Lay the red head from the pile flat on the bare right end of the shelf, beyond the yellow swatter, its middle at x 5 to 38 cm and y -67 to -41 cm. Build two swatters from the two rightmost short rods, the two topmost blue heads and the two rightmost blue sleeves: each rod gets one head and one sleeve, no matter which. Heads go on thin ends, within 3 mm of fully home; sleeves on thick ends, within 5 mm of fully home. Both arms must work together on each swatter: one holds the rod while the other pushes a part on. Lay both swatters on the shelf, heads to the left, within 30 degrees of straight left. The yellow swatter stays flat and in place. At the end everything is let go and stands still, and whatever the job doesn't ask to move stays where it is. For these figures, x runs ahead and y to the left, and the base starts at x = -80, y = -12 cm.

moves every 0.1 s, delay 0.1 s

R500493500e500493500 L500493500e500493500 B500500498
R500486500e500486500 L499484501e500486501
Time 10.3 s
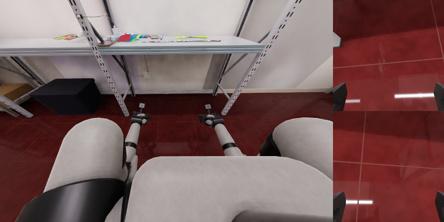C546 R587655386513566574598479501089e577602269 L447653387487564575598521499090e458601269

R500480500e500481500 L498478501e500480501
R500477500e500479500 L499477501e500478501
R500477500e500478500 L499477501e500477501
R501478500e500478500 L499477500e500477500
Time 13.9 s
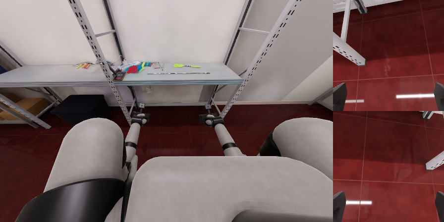C546 R586655384514566574598479500089e574602267 L445653386488564575598521498090e455602268

R500477500e500478500 L500477500e500477500
R500478500e500478500 L499477501e500477501
R500478500e500478500 L499478500e500478501
R500478500e500478500 L499477500e500478500
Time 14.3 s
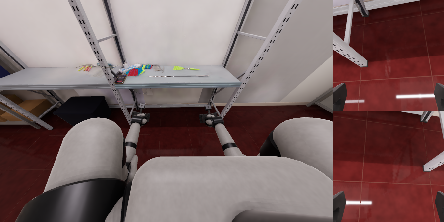C547 R586658381515566574598479499089e574605264 L446656384488564576598521497090e455604266

R500478500e500478500 L500477500e500478500
R500478500e500478500 L500478501e500477501
R500478500e500478500 L499478500e500477501
R500478500e500478500 L500477500e500477500
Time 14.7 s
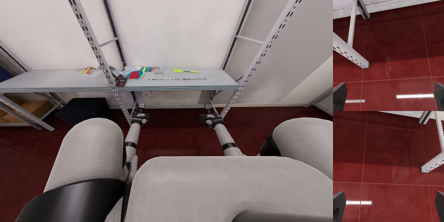C546 R586656384513566574598479501089e575603267 L445654386487564575598521499090e456603268

R500478500e500478500 L500477500e500478500
R500477500e500478500 L499477501e500478501
R500477500e500478500 L499477501e500477501
R500478500e500478500 L500477500e500477500
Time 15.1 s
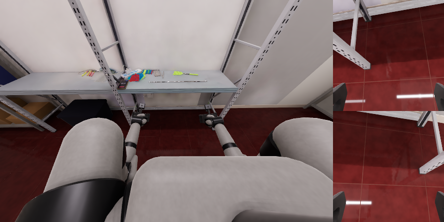C545 R584655388512566574598479503089e576601271 L444652387485564575598521501090e457601269

R500478500e500478500 L500477500e500478500
R500478500e500478500 L499478500e500478500
R500478500e500478500 L499478500e500477500
R500478500e500478500 L500477500e500477500
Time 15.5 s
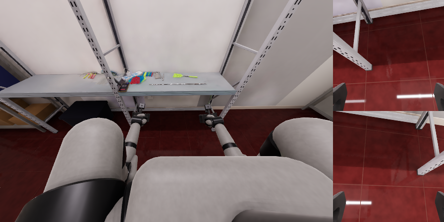C547 R585658381514566574598479501089e575605263 L445656383487564575598521498090e456605265

R500478500e500478500 L500477501e500477500
R500478500e500478500 L499477501e500477501
R499478500e500478500 L499477501e500477500
R499483500e500484500 L500483500e500484500
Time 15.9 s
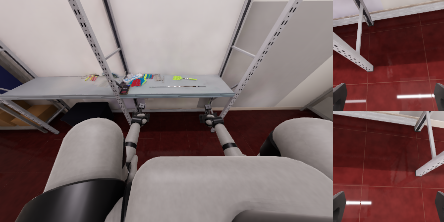C546 R585654385513566574598479501089e575601268 L445652386487564575598521499090e456601268

R500490500e500491500 L500490500e500491500
R500496500e500496500 L499496500e500496500
Re500497500 L499498500e500497500
Re500498500 Le500497500
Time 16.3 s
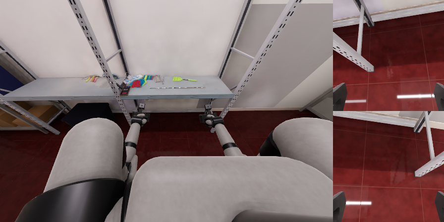C546 R587656384514566574598479500089e577603265 L446654386488564575598521498090e456603268

Re500498500 Le500498500
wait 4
R502494497500498501500 L499494499
R503488494501496502500 L499489497499501499500
R507476487502490505500 L498475494499502497489
R512468479501487507500 L496468491498502496489
R518460474502484507500 L493460488498502496483
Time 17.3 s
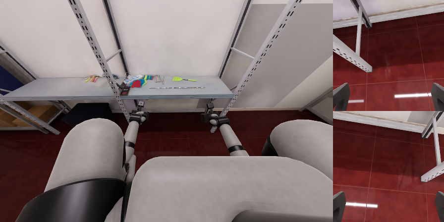C546 R587648381503565576598485509089e582603260 L446646385490565575598519496081e454603267

R514457472502482508500 L495455486497503495489
R512458469502481507500 L495452486497504494483
R510460467502481507500 L495452487497504494489
R502467462501480506489 L495451487497504495482
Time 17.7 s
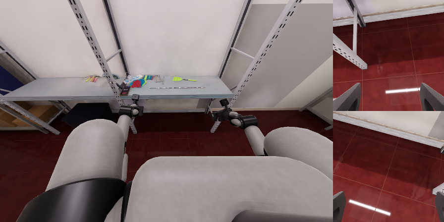C546 R594629370476560576594496533089e596598247 L444629380499569572599510492057e448601264

R495472458502479505489 L496449488498504495488
R485479452502477504479 L496451492499503496486
R483485447501478503485 L497458493499503496493
R480486445501477502477 L499471494499503497493
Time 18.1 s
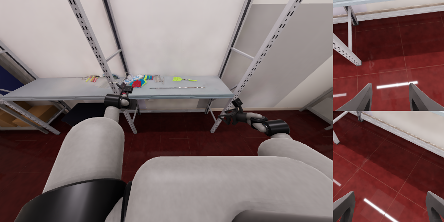C546 R592617353451555567581501559066e602593233 L442611375507572569599502487036e442597266

R481485446501477502486 L498479497500501499500
R482486451501480502480 L500490498
R484487455501482502489 L501495500
R489491468501487502490 L501496500e494494500
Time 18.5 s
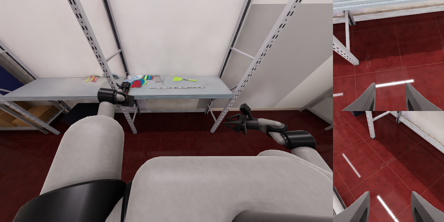C546 R585610332431552550559501580037e601590219 L441605373510572569599500486030e440595268

R494494479501492501500 L501497500e493494500
R497496490501496501500 L496496501
R500497497e495503499 L495497502
R500498499 L499497501
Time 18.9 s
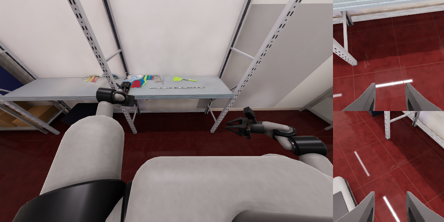C546 R582608325425551543551502586031e599590215 L443604373511572568599499485030e439594267

R500497500 L500498501
R500498501 L499498500
R501498501 L499498500
hold
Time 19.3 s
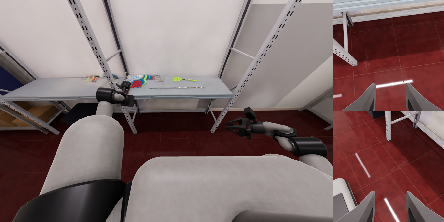C546 R582608325425550543551502586031e598590215 L442604373511572569599499485030e438594267

hold
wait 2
B505499499
B510499498
B515498497
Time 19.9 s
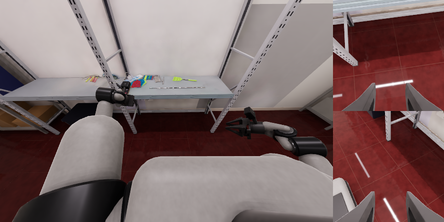C546 R582608325425550543551502586031e598590215 L442604373511572569599500485030e438594268

B518497497
B519497497
B519497497
B519497497
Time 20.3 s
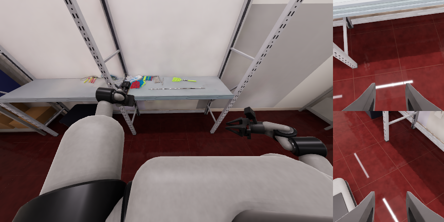C546 R582607327425550543550502586031e598590217 L442603375510572569599500485030e438593270

B519497497
B518496497
B518496497
B518496496
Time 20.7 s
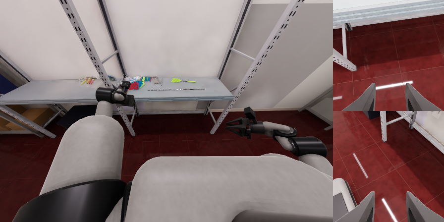C546 R580608326424550543550501587031e597591217 L440604374510572569599500486030e437594268

B519497496
B519497497
B519497497
B519497497
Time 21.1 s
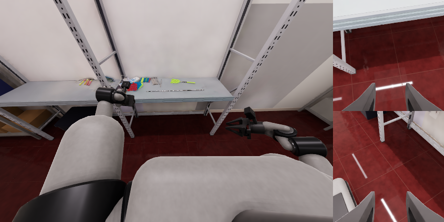C546 R584609320425550543551501586031e600592210 L444606369511572569599500485030e440596263

B519497497
B519496497
B519496497
B518496497
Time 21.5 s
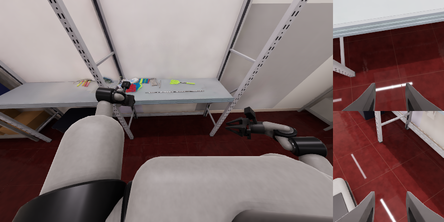C546 R582609326425550544551501586031e597592216 L443605376511572569599500484030e438595270

B518497497
B518497497
B519497497
B519497497
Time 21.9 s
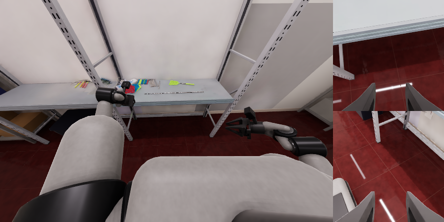C546 R583607324425550543550501587031e600590215 L443603372510572569599500486030e440593266

B519497496
B519496497
B519496497
B519496497
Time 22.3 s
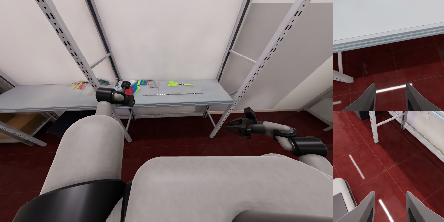C546 R581608324425550543550501586031e597591214 L441605372510572569599500485030e437595266

B519497497
B518497497
B518497497
B518497496
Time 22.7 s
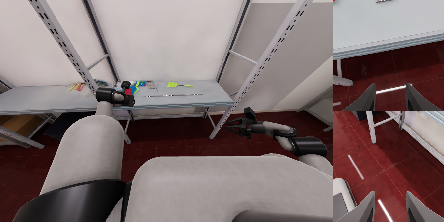C545 R581608327424550542550501587031e598591217 L441604374510572569599500486030e438594268

B519497497
B519496497
B519496497
B519496497
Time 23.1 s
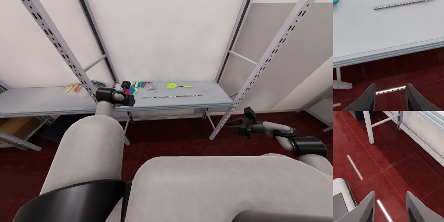C546 R582607326425550543550501587031e599590217 L442603374510572569599500486030e439593268

B519497496
B519497496
B519497497
B518497497
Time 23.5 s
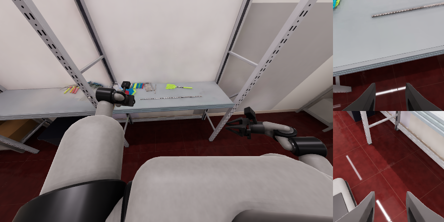C547 R579609324425550543550501587031e596592214 L439605371510572569599500486030e436595266

B518497497
B518497497
B519496497
B519496497
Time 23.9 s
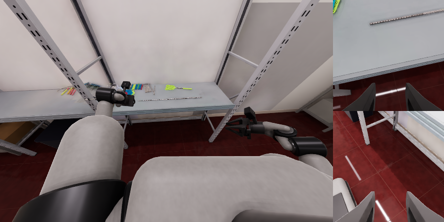C546 R581608324425550543550501586031e598591214 L442605372510572569599500485030e438595267

B519496497
B519497497
B519497497
B519497497
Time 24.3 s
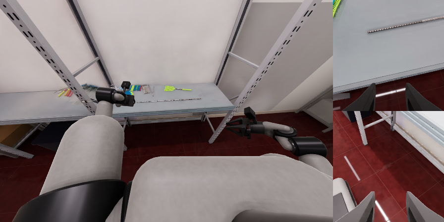C546 R581607325425550543550501586031e597590215 L441604373510572569599500485030e437594267

B519497497
B519496497
B518496497
B518496497
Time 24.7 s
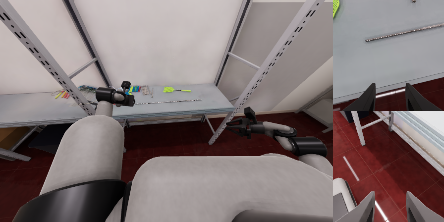C545 R579601327425550543550501586031e595584218 L439598375510572569599500486030e435588270

B518497496
B519497496
B519497497
B519497497
